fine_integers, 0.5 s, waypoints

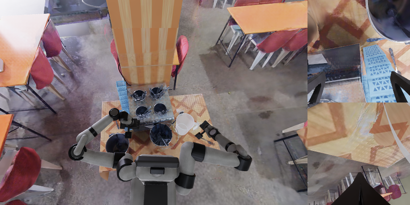R 391 -400 147, 50 -11 -86, 62 73 27, 0. L 307 188 268, 1 1 -100, -2 100 1, 89. Camera -121 23 1398, 50 0 -87, 4 -100 2
39084,-40038,14672,9821,24142,1239,0,30713,18833,26808,-309,31338,96,8907

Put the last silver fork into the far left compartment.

36370,-40653,8889,8631,24710,1066,0,30712,18834,26808,-307,31338,96,8974
